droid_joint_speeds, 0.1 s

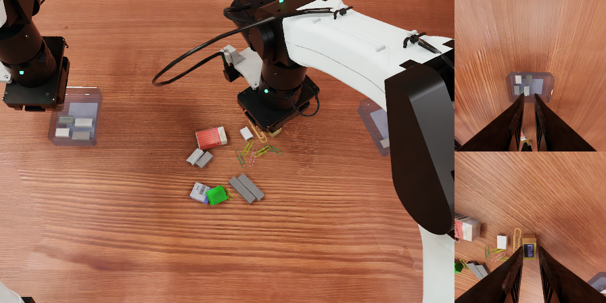R joints 30 124 88 -56 0 -9, 345 -57 19, -2 0 -100, 62 -79 -1, 25. L joints 2 110 78 -58 1 -88, 349 267 67, 1 0 -100, 100 1 1, 19. Camera 12 15 701, 38 0 -92, 2 -100 1

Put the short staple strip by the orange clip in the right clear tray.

[0.00, -0.19, 0.08, -0.09, -0.02, 0.05, 0.74, 0.00, 0.00, 0.00, 0.00, 0.00, 0.00, 0.80]
